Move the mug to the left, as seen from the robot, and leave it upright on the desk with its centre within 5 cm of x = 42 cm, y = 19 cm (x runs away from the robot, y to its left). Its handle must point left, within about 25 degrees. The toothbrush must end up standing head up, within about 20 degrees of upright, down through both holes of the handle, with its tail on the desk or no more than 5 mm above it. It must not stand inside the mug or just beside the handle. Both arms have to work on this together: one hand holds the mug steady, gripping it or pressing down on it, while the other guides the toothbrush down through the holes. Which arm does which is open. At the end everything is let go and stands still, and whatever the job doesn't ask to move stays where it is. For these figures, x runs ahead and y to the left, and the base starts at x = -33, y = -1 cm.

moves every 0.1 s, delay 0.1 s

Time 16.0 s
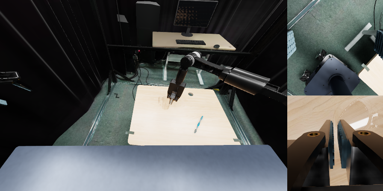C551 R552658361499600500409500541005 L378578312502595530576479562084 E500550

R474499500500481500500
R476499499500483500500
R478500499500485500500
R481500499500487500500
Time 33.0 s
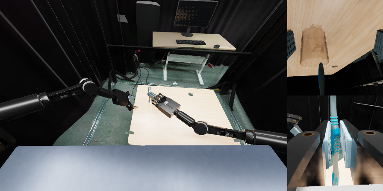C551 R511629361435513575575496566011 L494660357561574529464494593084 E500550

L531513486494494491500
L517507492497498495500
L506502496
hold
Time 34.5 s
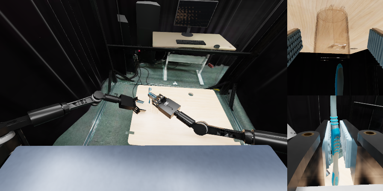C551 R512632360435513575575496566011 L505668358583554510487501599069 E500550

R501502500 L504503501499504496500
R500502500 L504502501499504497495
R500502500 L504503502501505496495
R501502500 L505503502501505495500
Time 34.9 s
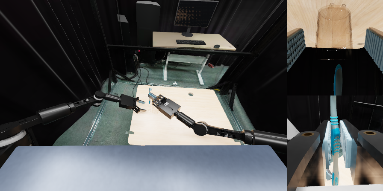C551 R512632361435513575575496566011 L507669359586550505494501600064 E500550

R501502500 L504503502500505496500
R500502500 L504503502500504497500
R501502500 L505502500500503497500
R501502500 L505502500500502498500
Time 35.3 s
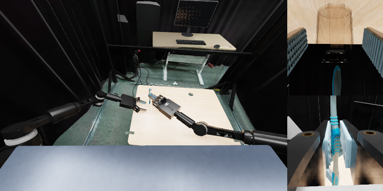C551 R512633360435513575575496566011 L508671359589546500500501600063 E500550

R501502500 L504502500500502499500
R500502500 L503501500500502499500
R500502500 L503501500500502498500
R500502500 L503501500
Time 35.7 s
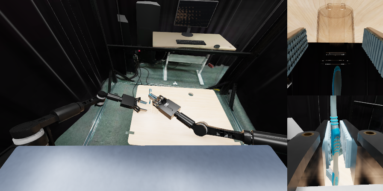C551 R513634361435513575575496566011 L509671360590544497503500600063 E500550

L503501500
R501501500 L503501500500501500494
R501502500 L503500499500501500494
L503500499
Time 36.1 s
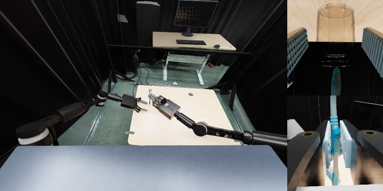C551 R513634361435513575575496566011 L510672360590543496504501600057 E500550

R500501500 L502501500
R501502500 L502501500
L503501500
R501502500 L503501500
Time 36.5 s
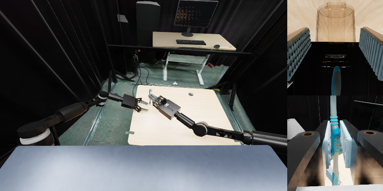C551 R513635360435513575575496566011 L511672360590543496504501600056 E500550

L502500499
R500501500 L502501499
hold
hold
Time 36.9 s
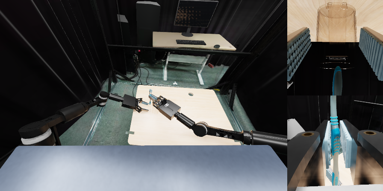C551 R513635361435513575575496566011 L512673359590543496504501600056 E500550

hold
hold
R499501500 L500499502501500500485
R498501500 L500500503500500500485
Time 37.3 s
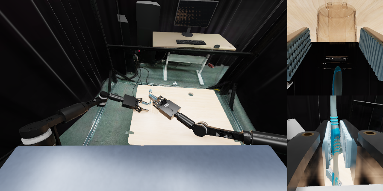C551 R513635360435513575575496566011 L512673360590543496504501600045 E500550

L500500502500500500462
L501499500500500499475
L500500500500500500485
L500500500500500500495
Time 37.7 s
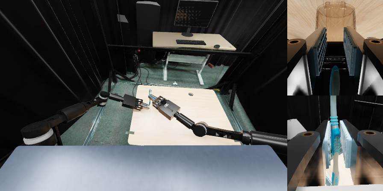C551 R513635360435513575575496566011 L512673360590543497504500600020 E500550

L500500500500500500494
L500500500500500500494
R500503500 L500500500500500500504
R500506500
R500506499
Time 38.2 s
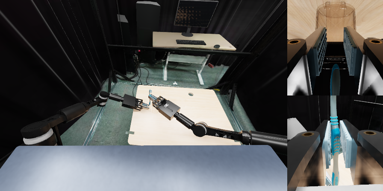C551 R513637361435513575575496566011 L512673360590543496504500600020 E500550

R500506499
R501507500
R501507500
R500508500
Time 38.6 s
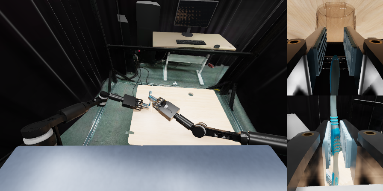C551 R513640360435513575575496566011 L512673360590543496504500600020 E500550

R500508500
R500510500
R501513500
R500513499
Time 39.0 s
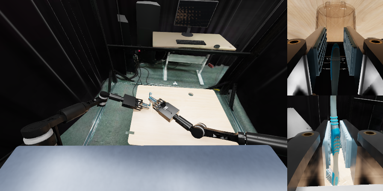C551 R513644361435513575575496566011 L512673360590543496504501600020 E500550

R500512499
R500508500
R500507500
R500508500
